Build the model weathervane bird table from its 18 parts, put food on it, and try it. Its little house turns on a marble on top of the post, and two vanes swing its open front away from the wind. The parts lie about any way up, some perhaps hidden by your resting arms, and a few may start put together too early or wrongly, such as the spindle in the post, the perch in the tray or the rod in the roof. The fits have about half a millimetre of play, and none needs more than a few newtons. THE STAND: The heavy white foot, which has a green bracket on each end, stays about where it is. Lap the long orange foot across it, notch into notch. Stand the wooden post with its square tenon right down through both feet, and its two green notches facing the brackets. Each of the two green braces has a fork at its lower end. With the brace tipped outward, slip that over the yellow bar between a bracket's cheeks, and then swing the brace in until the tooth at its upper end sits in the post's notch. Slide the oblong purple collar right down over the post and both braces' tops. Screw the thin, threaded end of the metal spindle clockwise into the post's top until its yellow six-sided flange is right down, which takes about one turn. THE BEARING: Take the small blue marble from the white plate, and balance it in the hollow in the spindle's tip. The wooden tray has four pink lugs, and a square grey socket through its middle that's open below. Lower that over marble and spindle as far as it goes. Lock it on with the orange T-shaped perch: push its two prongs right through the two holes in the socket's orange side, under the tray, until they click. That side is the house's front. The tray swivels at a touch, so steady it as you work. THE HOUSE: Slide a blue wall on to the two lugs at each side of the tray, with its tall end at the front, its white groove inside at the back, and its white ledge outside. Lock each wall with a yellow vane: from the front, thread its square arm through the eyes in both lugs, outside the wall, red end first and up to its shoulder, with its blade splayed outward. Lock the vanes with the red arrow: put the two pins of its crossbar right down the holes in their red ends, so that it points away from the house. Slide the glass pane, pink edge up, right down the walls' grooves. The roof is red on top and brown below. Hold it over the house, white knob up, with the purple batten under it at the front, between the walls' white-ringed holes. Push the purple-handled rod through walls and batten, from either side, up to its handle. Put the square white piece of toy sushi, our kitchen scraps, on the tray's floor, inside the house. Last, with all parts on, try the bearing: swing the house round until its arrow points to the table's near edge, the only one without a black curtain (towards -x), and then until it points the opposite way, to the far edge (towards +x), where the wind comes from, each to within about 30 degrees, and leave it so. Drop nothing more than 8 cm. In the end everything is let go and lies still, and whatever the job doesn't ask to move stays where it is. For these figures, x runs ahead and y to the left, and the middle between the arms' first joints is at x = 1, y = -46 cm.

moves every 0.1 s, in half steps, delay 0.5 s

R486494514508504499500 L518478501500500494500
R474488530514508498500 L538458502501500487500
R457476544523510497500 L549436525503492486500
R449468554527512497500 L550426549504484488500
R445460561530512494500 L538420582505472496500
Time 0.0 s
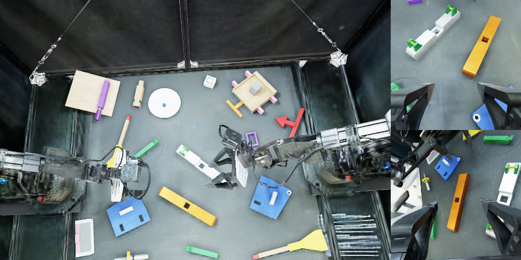C571 R504705284415549479513558581067 L456727286569573499504497600068

R446458563533512491500 L527416603504464500500
R450456562533510484500 L509410615504460505500
R453452558529508482500 L494406622503458507500
R462452550523504477500 L470404622500454511500
R468450543522500474500 L454402619496454512500
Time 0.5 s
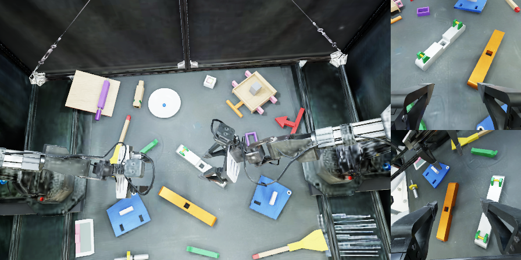C571 R497703293417555494522542588067 L462718292571570506497495600068

R475446530517494473500 L431402606492454516500
R482444520515490472500 L418404594490456517500
R490444508510484472500 L405406574485458517500
R493442499506480474500 L399410555483462516500
R498444490503476475500 L397418534482466514500
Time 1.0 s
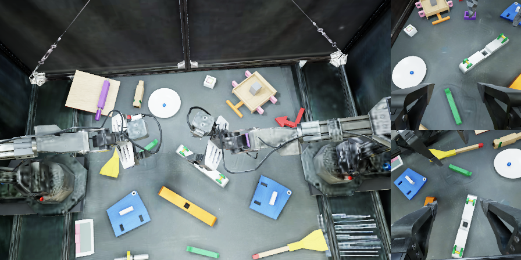C571 R489697305428568512530515594067 L458702317558577527466492594068

R502444484500472478500 L399426518480470515500
R505444481499470481500 L406436504480474515500
R507444480498472484500 L413446495479478513500
R505450481498474490500 L427466485481482512500
R507456480497478493500 L438484480481486512500
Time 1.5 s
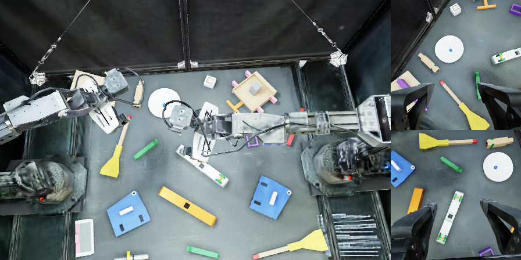C571 R487688308445583510518500598067 L437686332534589531440495580068

R502464488497486499500 L462490487488492507500
R498474494496494502500 L485486495
R497478499 L496486502
R497478499 L502486504
R497478497500498506500 L502486504
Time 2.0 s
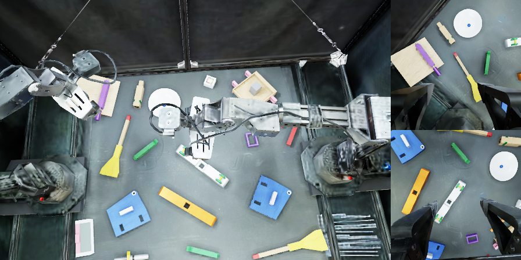C571 R489681304458591499497499600067 L419680330517597519428499569068

R495480498500498506500 L502486504
R496480500500498506500 L502486504
R496480500500498506500 L502486504
R496480500 L502486504
R497478497 L500490504
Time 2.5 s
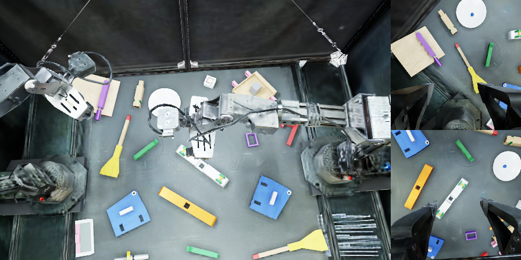C571 R490680303459591497495501600067 L417680329515598517427499568068

R497480497 L499492503
R497482499 L499496503
R497482499
R497482497
R497480499
R497482499
R497482497
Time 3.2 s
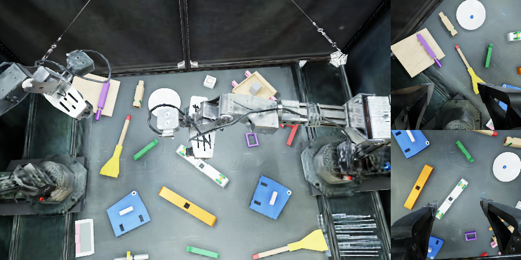C571 R489680303459591497494501600067 L417678329516597518427500568068

R497482499
R497482499
R497484499
R500486500
R500488500
R502488499
R502488499
R502488499
R518490501500500500500
R533486502501500497500
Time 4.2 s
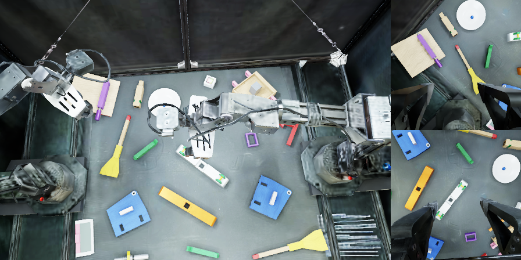C571 R489679303458591497494501600067 L417678329516597518427500568068

R560488503501500493500
R578492505502500488500
R601490510503500486500
R619492511502500484500
R629492509501500482500
R631496509501502480500
R620500509501502480500
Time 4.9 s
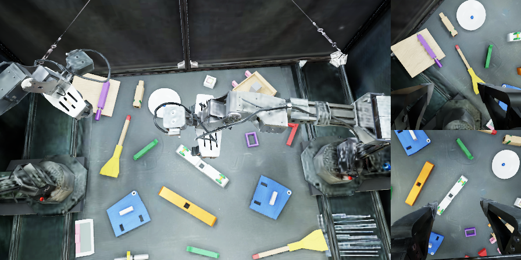C571 R496677303460592497494501600067 L417678329516597518427500568068

R609500507501500480500
R594502507501500482500
R582506505502500484500
R564508504501500487500
R554510504499500487500
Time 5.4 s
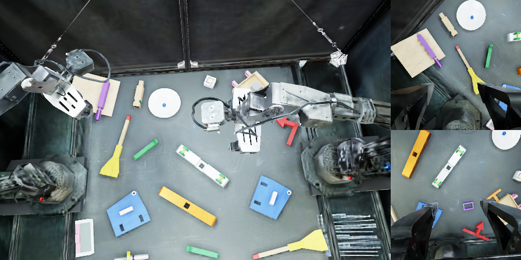C571 R522673305470595498495500600067 L417678329516597518427500568068

R538512504500500489500
R527512502499500492500
R515514500499500492500
R506512500500500494500
R504514500500500494500
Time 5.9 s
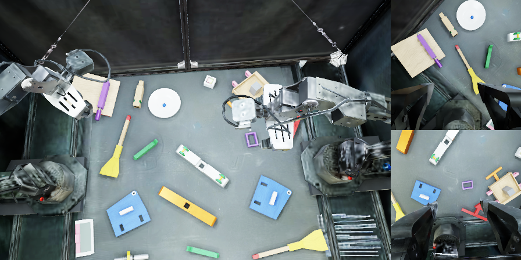C571 R538670306478597499494500600067 L417678329516597518427500568068

R504514500500500494500
R504514500500500494500
R503514501
R503514501
R503514501
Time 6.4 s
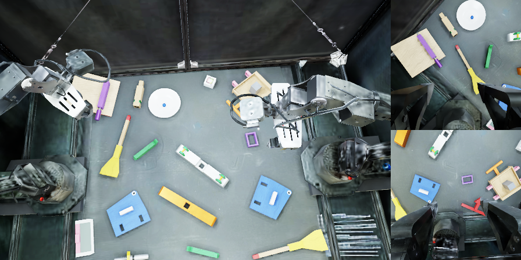C571 R542670307479598499495500600067 L417678329516597518427500568068

R503514501
R503514501
R503514501
R502512499
R502510499
R500508500
R500508500
R500508500
R500508500
R500508500
R500508500
R500508500
R498504501
R499504498
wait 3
R492512490499504498494
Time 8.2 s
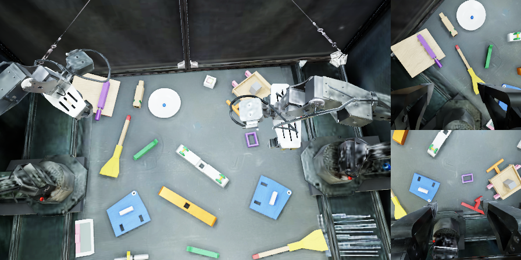C571 R542672307481598499495500600067 L417678329516597518427500568068

R484522483499508498494
R471534466499512498500
R463544452501516497500
R453558439501520497500
R443568430502522499500
R438576422502524499500
R433580417504524500500
R431582416505524502500
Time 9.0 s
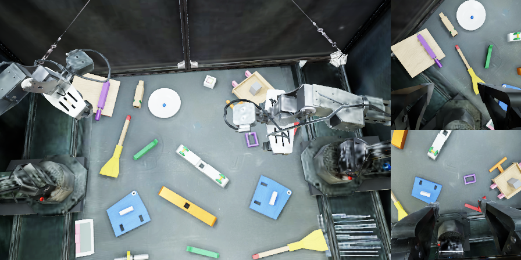C571 R538677303483598501504500600062 L417678329516597518427500568068

R430582414504524505500
R428578415502522506500
R426572416503520507500
R428566419502520510500
R430560419501518513500
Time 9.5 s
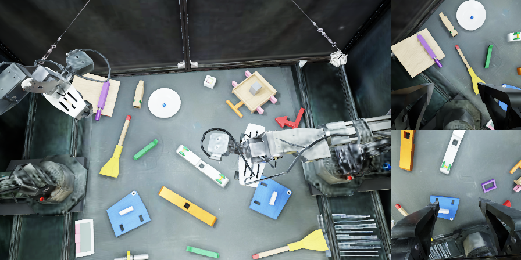C571 R524695286485599506525498597062 L417678329516597518427500568068

R436552425501514513500
R440544434500512511500
R449536443498508512500
R456528451497506510500
R466520469497504510500
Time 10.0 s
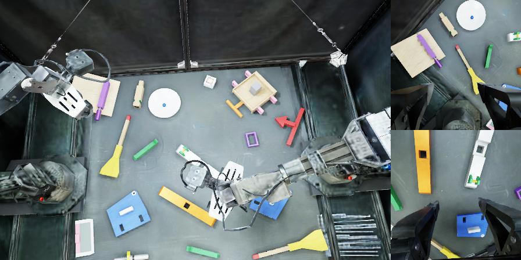C571 R510714270484598512542496591062 L417678329516597518427500568068

R476518484499502507500
R483506490499500507500
R486496493499500507500
R489490494499500507500
R493488494
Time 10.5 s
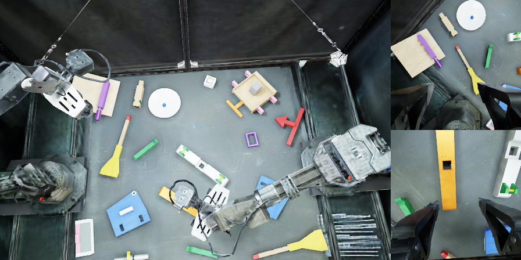C571 R501727260482597514549497587062 L417678329516597518427500568068

R495486493
R496486495
R496484495
R496484495
R496484495
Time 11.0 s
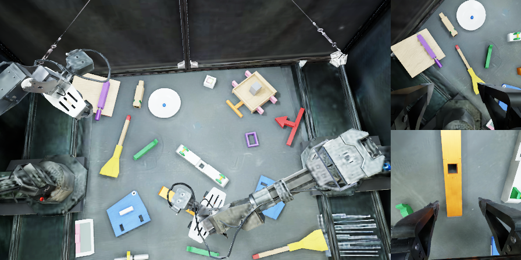C571 R499730259480597514549498587062 L417678329516597518427500568068

R496484495
R496484495
R496484495
R498486494
R496486495
R498488496
R497488499
R497490499
R497492499
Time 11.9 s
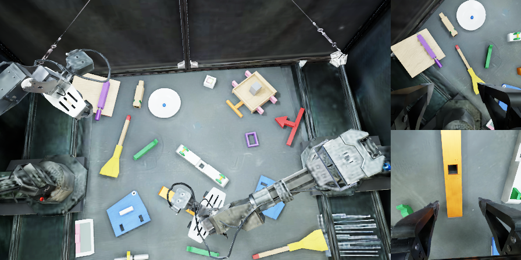C571 R499730259480597514549498587062 L417678329516597518427500568068

R497492499
R497492499
R497492497
R499494498
R499494498
R497494499
R498494501
R499496498
R499496498
R493508499
R487522501
R483542505499500498500
R481558506
R482560509
R484558513
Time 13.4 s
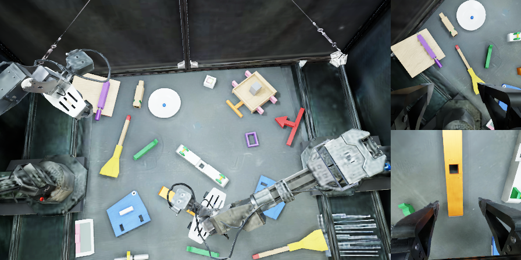C571 R499729259479597513549499587062 L417678329516597518427500568068

R488548513
R491540515
R495532513
R495526513
R498520512
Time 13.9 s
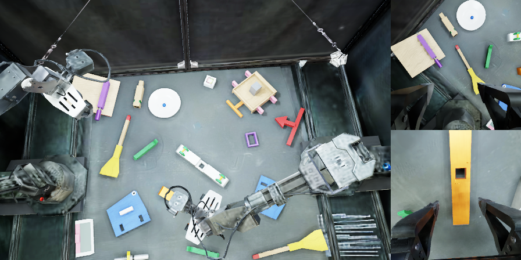C571 R496737258478597512548500588062 L417678329516597518427500568068

R498518512
R498516512
R498514512
R499516513
R500516511
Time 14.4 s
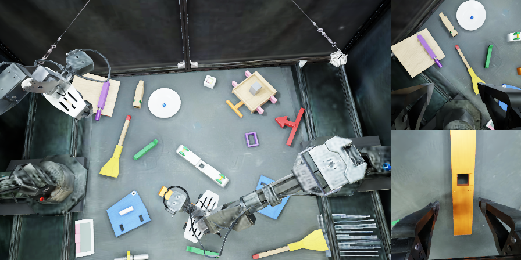C571 R495741258478597512548500588062 L417678329516597518427500568068

R499514513
R500516511
R498514512
R498514512
R498514512
R500516511
R500516511
R500512511
R499510509
R499508507
R500510506
R500510506
R499508507
R499508507
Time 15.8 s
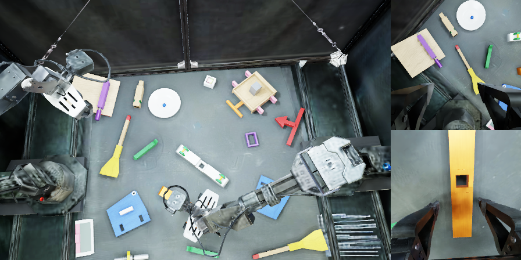C571 R495742259478597512548500588062 L417678329516597518427500568068

R500510506
R499508507
R500510506
R500510506
R499506507
R499510507
R499514509
R501518513500504496500
R501518513
R501516513
R499510509
R500508506
R500508506
R500508504
R500508506
R500508506
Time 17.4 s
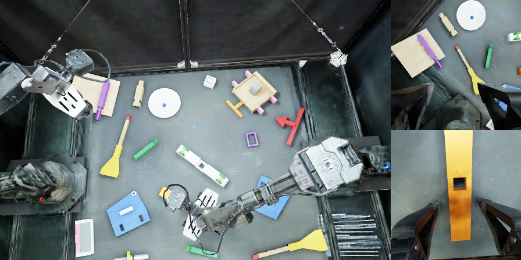C571 R495743260479597513549499587062 L417678329516597518427500568068

R500508506
R500508504
R500508504
R500508504
R499504503
R500506504
R499506503
R500506504
R500506504
R500506504
R500506504
R499506503
R500506504
R500506504
R497504503
R499504503
R500504504
R500504504
R500504504500500500460
R500506504500500500460
R500506504499500498460
R500506506499500498468
R502506506501502497468
R502506504501500497468
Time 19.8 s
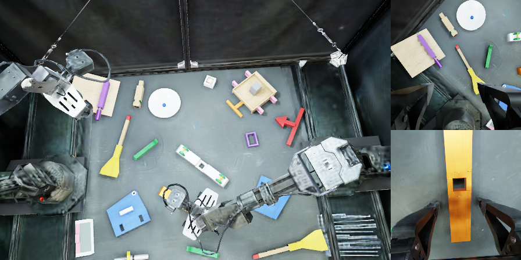C571 R495743260480597513549499587048 L417678329516597518427500568068

R502506506
R502504504
R500504504
R500504504
R502506506
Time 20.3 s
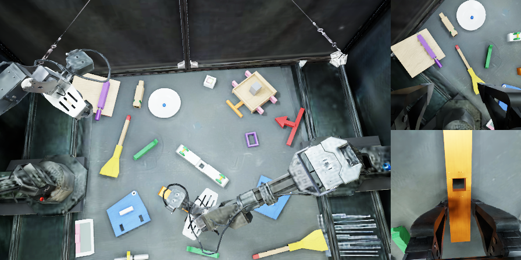C571 R494743260480597512550499587032 L417678329516597518427500568068

R502506504
R502506506
R502506504
R502506506
R502506506
R502506506
R502506506
R502504504
R502506506
R502506504
R500502504
R502504504
R499504503
R502504504
R500504504
R500504504
R500504504
R500504504
R500504504
R500504504
R502488504
R502470504
R508444510500506500490
R513420512497512503490
R528406525496530506490
R545410542495548504490
R547430552494558502490
R540444555496562502490
R528458551496562502490
R519464546498562501490
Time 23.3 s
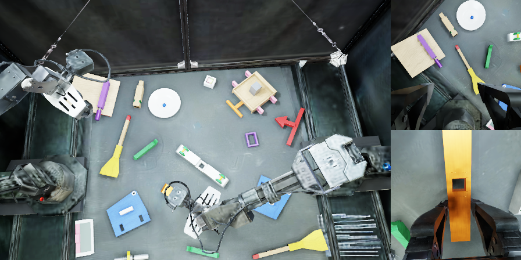C571 R498736262484598514556497583032 L417678329516597518427500568068

R510468546499562503490
R508470544499562503490
R499470544500562504490
R494468544502562504490
R492472542503562503490
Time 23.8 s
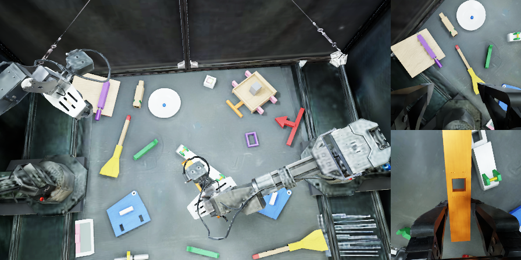C571 R506727273493598518588498547032 L417678329516597518427500568068

R489478541503562503490
R482488540505562502490
R477500540506562500490
R462508535506560500490
R452518531506558500490
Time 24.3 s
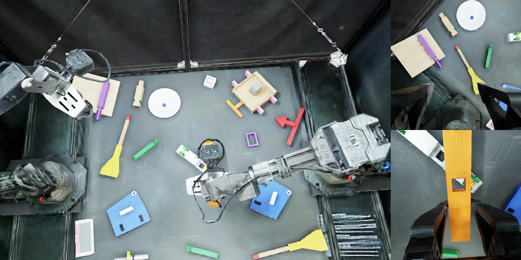C571 R508724282503598521600497499032 L417678329516597518427500568068

R449526523506544500490
R453532517506534498490
R469532508503518501490
R486532503503508501490
R494520502
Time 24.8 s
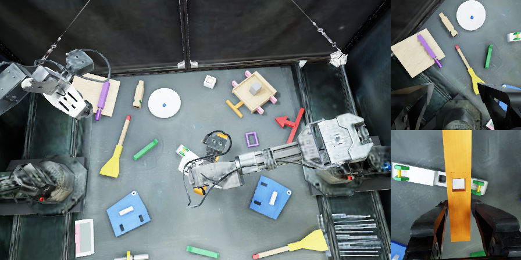C571 R501725290512597521588499452032 L417678329516597518427500568068

R499514503
R502506504
R504502505
R506502504
R506500504
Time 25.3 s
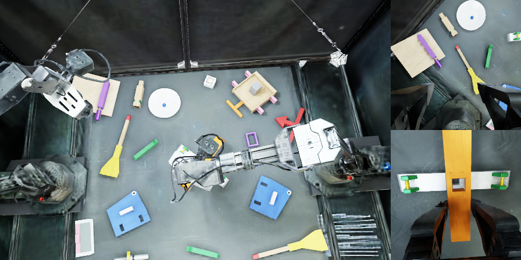C571 R495733292515597521580500440032 L417678329516597518427500568068

R504498505
R503498503
R506498504
R505500502
R506498504
R503504503
R502508504500502500490
R503512503
R504514505
R504512505
R504508505
R504504505
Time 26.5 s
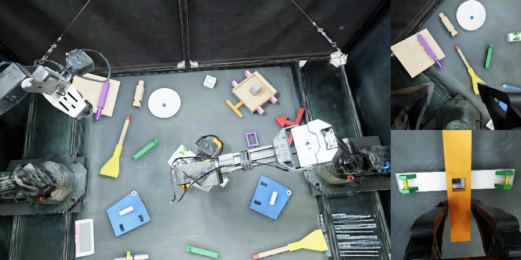C571 R495735292515597521580501440032 L417678329516597518427500568068

R504502505499502498490
R504502505
R504500505
R504500505
R503500503
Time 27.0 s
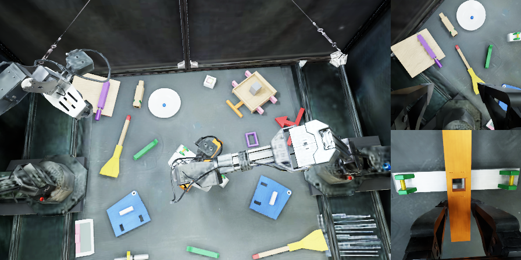C571 R495737292515597520580500440032 L417678329516597518427500568068

R503498503
R503498503
R503498503
R503498503
R503496503
R503496503
R503496503
R503498503
R503502503
R503504503
R504506505
R504506505
R506506504
R506510504
R507514501
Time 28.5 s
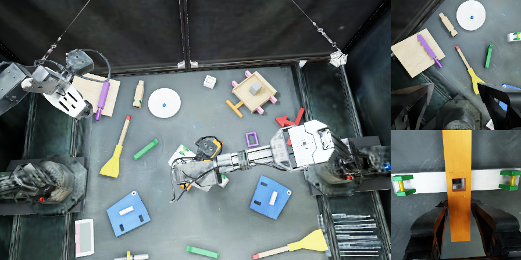C571 R494738292515597519580500439032 L417678329516597518427500568068

R506512504
R503512503
R506514504
R506510504
R505512502
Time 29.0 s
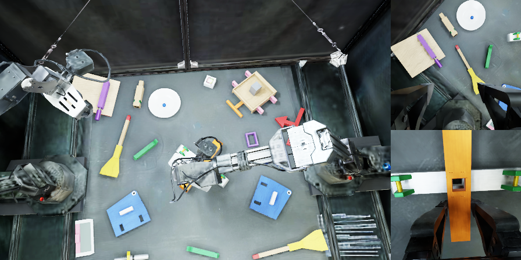C571 R495740292515597519580500440032 L417678329516597518427500568068

R505514502
R505512502
R505506502
R506506504
R506506504
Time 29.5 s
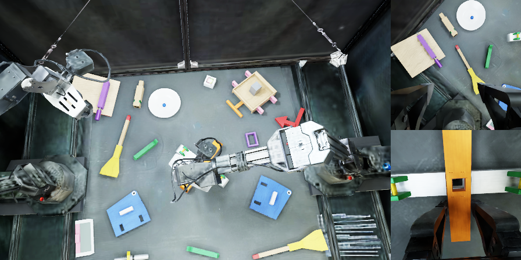C571 R495742292515597519580500440032 L417678329516597518427500568068

R506506504
R506506504
R506506504
R506506504
R505504502
R505504502
R503502501500500500531
R501498502500500500531
R500498500500500500526
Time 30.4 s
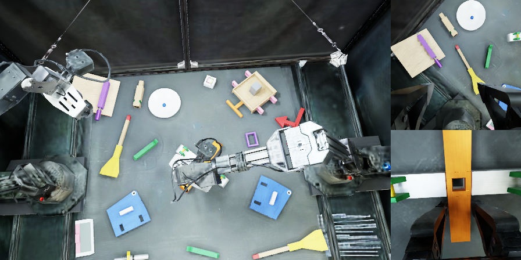C571 R495743292515597519580500440032 L417678329516597518427500568068

R500498500500500500507
hold
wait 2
R498480496 L507510506500494500486
R497464493 L511522511500488500486
R488434487 L518542518500480500492
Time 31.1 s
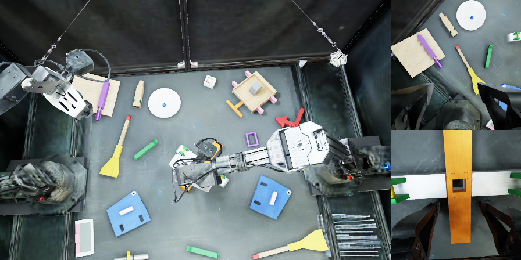C571 R495744292515597520580500440061 L417678329516597518427500568068

R482408482 L523558523499476503500
R507394484492470506500 L533578532500470504500
R535394486484442504500 L537588537502466504500
R558400489481424506500 L543600541503464501500
R569412495483418505500 L544606544503462501500
R573418498483416507500 L544602544504464500500
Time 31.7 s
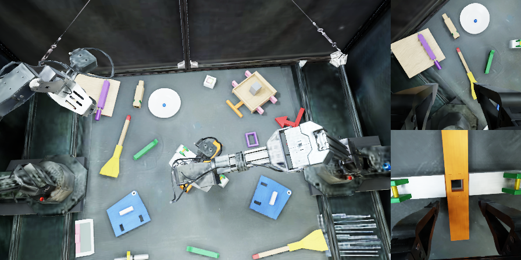C571 R495738292518596520579498438061 L420683333514597519419500559055

R574422502485418506500 L543598541504468500500
R575422504488418507500 L536586535504474500500
R573424504490418508500 L533578532504478498500
R573426504493418509500 L526566526502482499500
R574428502493418509500 L522558521502486499500
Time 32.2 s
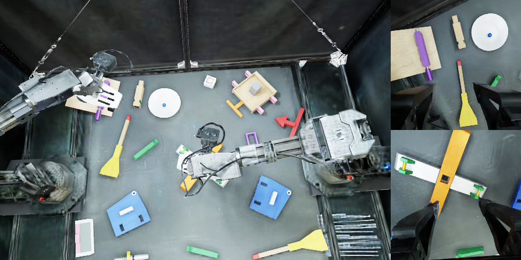C571 R507719291508599514599493491061 L430704342507597523405500532055

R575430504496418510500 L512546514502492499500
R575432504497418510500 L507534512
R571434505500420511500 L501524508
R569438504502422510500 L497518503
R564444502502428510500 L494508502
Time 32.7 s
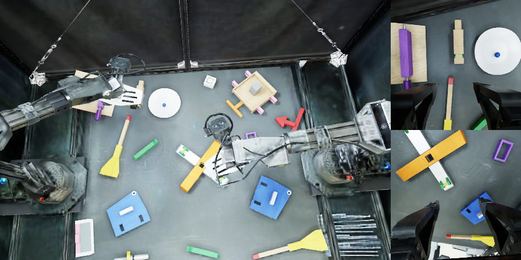C571 R523702292496600508583499555061 L437722349503597525401500513055

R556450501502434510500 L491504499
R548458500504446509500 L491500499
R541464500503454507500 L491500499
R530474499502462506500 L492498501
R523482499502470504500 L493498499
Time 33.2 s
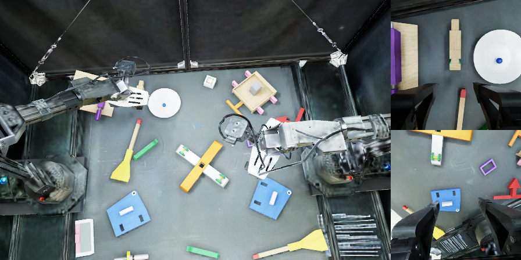C571 R540687293486599502534503594061 L439727351504596526401501513055

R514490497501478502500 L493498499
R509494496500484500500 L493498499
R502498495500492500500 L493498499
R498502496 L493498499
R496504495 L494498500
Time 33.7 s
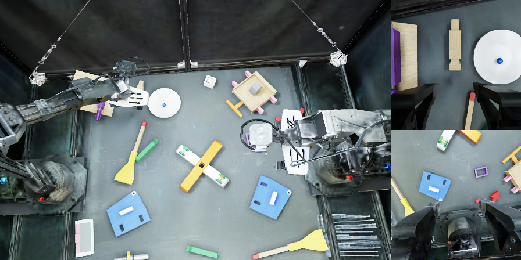C571 R549679294480598499499500600061 L439728351504596526401501513055

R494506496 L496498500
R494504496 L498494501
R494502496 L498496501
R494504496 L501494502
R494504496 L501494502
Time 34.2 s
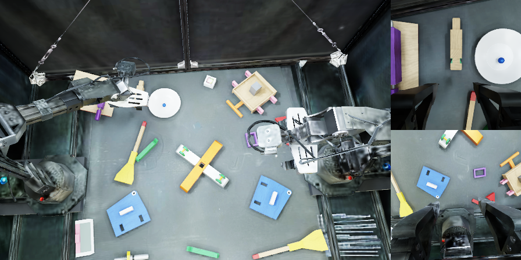C571 R551677294479598499494500600061 L438728351503597526401500513055

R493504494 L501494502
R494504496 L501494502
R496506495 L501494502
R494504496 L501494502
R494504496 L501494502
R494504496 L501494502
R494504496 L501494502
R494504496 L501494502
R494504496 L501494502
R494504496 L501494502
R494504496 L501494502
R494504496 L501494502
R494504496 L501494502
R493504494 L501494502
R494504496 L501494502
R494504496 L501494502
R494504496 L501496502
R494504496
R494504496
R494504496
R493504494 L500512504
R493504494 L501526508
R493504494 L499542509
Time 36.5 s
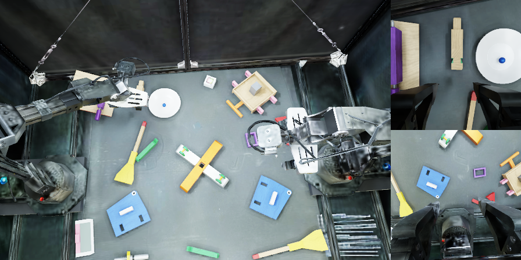C571 R551677294479598499494500600061 L438728351503596526401500513055

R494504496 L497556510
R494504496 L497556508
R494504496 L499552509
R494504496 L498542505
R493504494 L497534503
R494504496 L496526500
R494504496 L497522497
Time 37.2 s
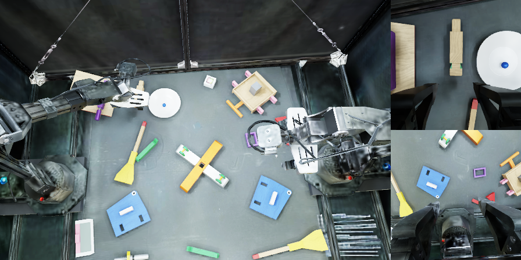C571 R551677294479598499494500600061 L439734354505596527401501512055

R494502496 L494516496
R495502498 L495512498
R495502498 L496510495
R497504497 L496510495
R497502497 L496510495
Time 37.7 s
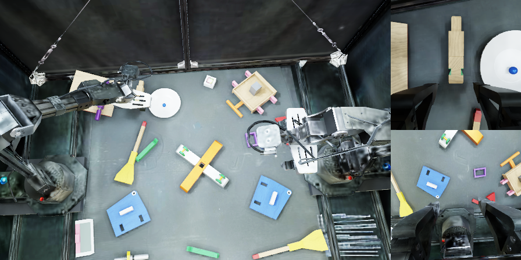C571 R551677294479598499494500600061 L439740355505596527401501512055

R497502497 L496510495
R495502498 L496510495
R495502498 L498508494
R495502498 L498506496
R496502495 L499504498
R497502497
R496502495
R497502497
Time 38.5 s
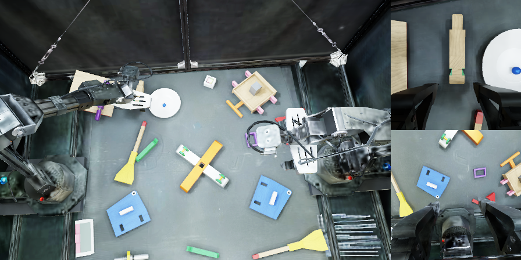C571 R551678294479598499493500600061 L439741355504596527401501512055

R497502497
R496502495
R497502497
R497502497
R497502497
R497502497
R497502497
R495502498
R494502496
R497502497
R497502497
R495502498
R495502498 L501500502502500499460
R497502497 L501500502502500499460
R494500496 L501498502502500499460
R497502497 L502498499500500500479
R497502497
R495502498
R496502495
